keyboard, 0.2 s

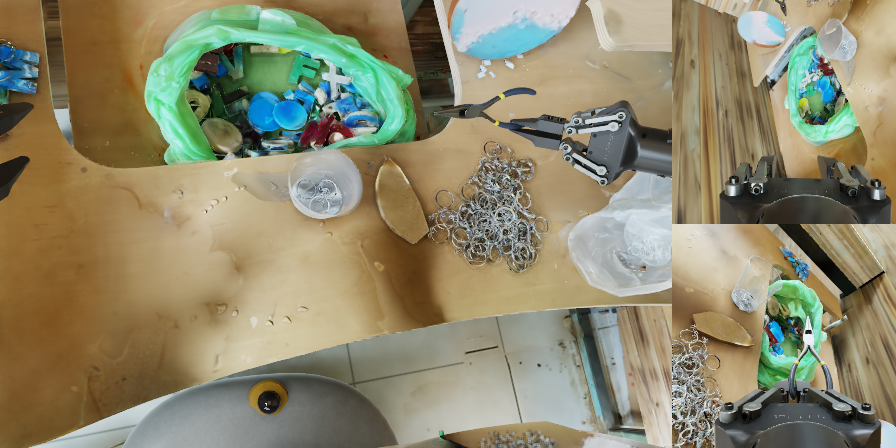R 383 610 303, -81 50 32, -16 -70 69, 7. L -108 476 181, 42 58 70, -12 80 -59, 45. Camera 720, 25 93 26, 97 -26 0

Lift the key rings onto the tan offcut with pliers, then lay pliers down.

R> a8 r3 s1 i1 q1 x7 L> d9 f1 w4 i2 e2 j1 x7
